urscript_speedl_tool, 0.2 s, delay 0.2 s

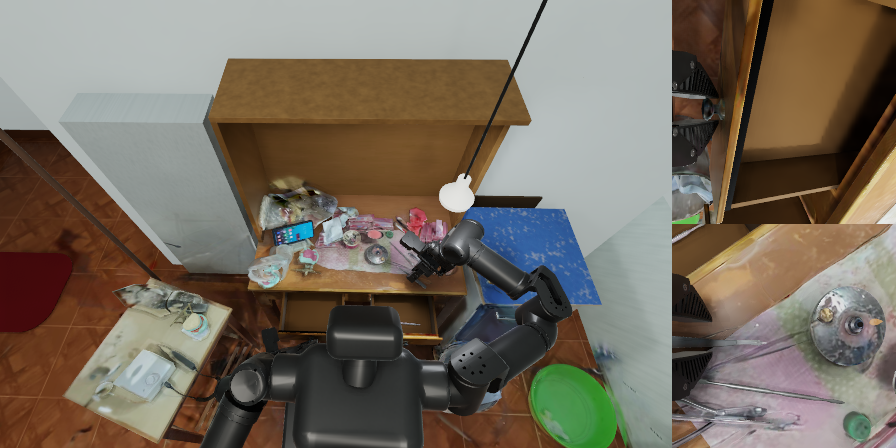R 266 1192 542, -18 97 15, 64 0 77, 27. L -105 1302 321, 52 71 48, 82 -58 -3, 20. Camera 1230, -1 84 54, 100 2 0

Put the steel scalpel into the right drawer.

speedl(in_tool([-0.006, -0.004, 0.000, 0.00, 0.00, 0.00]), a=5) # right
rq_move(189) # right
speedl(in_tool([0.000, 0.000, 0.000, 0.00, 0.00, 0.00]), a=5) # left
rq_move(242) # left
